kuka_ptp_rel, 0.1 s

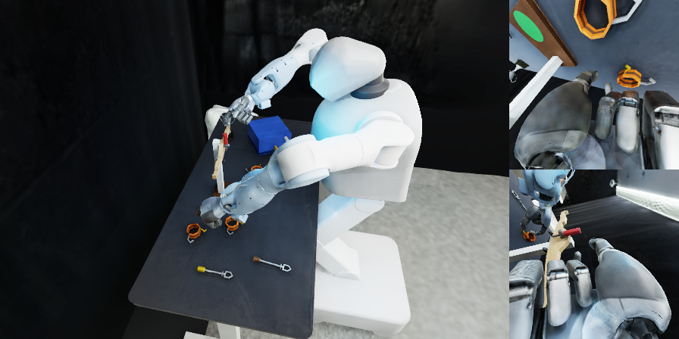R joints 122 -52 -36 105 21 -4 -7, 491 -49 332, 3 100 1, -55 0 84, 32, tips -54 -73 198, -50 -110 198, -27 -76 98, -7 -80 92, 11 -87 83. L joints 112 -34 -61 85 -36 -27 -17, 550 220 70, 15 -31 -94, 87 49 -2, 26, tips -47 79 196, -46 112 196, -22 76 100, -3 78 94, 16 85 83. Camera 309 932 973, 7 -74 -67, -100 -10 0

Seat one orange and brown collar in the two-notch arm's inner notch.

R: GRIP(33.7)
L: PTP_REL {A1 -0.30, A2 -0.27, A3 -0.09, A4 -0.80, A5 1.53, A6 -1.02, A7 0.24}
L: GRIP(28.9)
